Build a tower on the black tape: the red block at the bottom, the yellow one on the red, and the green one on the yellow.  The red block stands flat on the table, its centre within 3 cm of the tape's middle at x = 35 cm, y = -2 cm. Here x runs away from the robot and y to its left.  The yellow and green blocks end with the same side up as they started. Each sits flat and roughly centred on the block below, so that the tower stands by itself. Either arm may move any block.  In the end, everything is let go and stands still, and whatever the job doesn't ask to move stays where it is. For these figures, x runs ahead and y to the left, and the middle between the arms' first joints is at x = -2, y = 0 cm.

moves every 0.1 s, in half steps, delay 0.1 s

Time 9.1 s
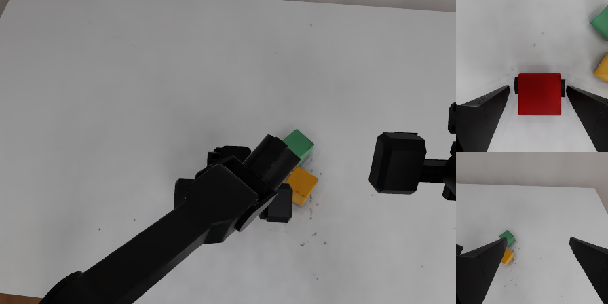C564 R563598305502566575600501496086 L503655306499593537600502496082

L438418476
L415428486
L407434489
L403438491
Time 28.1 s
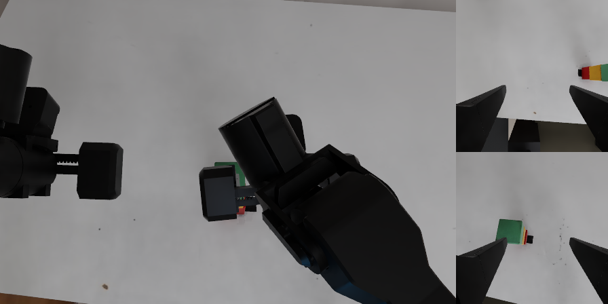C564 R517616301494583556599500511086 L448610300502593537600500496086

R576446492530482504500
R576448492528484502500
R544470497516492501500
R512490497506496500500
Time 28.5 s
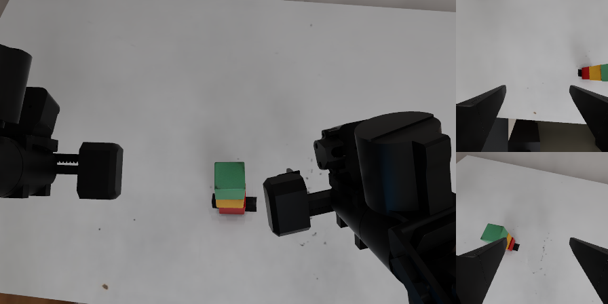C564 R532605300485570569597499522086 L448610300502593537600500496086

hold
hold
hold
hold
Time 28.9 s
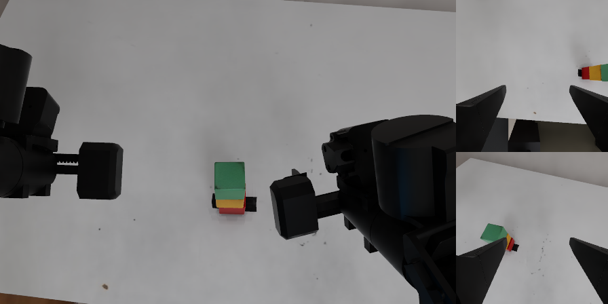C564 R532605299484570570597500523086 L448610300502593537600500496086

hold
hold
hold
hold
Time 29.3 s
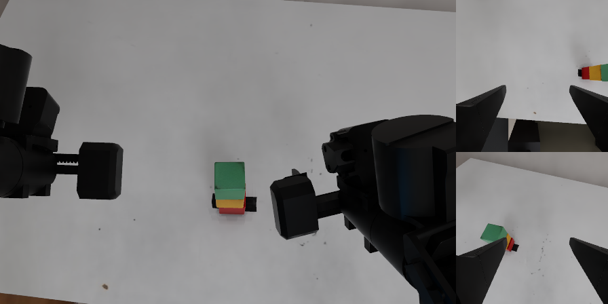C564 R532605299484570570597500523086 L448610300502593537600500496086

hold
hold
hold
hold
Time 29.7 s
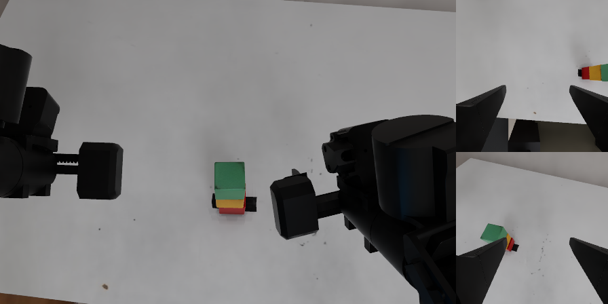C564 R532605299484570570597500523086 L448610300502593537600500496086

hold
hold
hold
hold
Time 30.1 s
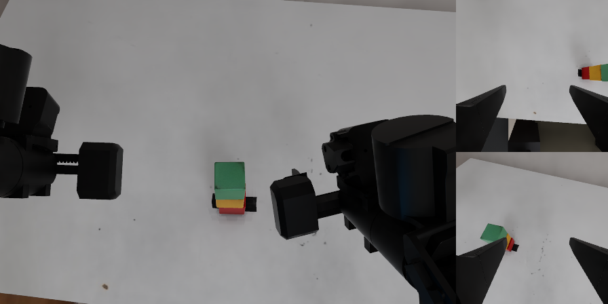C564 R532605299484570570597500523086 L448610300502593537600500496086

done
